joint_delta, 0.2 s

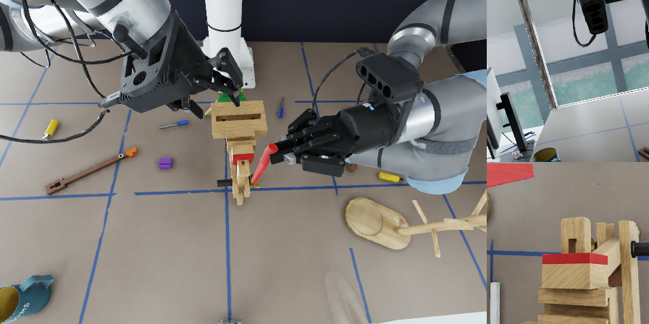R joints 52 -36 95 -89 136 67, 546 -12 383, 0 44 -90, -1 -90 -44, 78. L joints -59 -143 -53 -207 -129 -21, 661 81 411, 16 -96 -25, -96 -9 -26, 15. Camera 807 5 703, -41 7 -91, 6 100 5

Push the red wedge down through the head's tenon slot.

R500500500500500500501 L516438649316490281485
